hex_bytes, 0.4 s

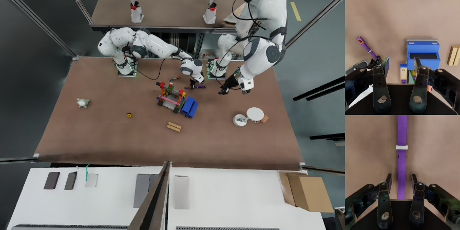R 212 1033 664, 2 100 1, 8 0 -100, 40. L 351 688 416, -18 98 9, -43 0 -90, 43. Camera 1053, 0 95 31, 100 0 0

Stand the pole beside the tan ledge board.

80C8067FE800800800FFD8008008008008008007C0
